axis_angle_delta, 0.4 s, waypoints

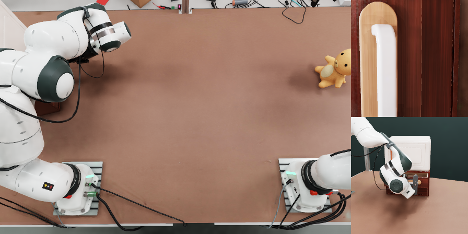R 548 73 156, -22 91 -34, 9 -33 -94, 16. Camera -33 -472 1029, 31 2 -95, 0 -100 -2

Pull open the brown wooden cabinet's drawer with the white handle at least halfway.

position: 0.4 -2.0 0.1; rotation: 0.60 0.76 0.24 0.3; gripper: 0.0
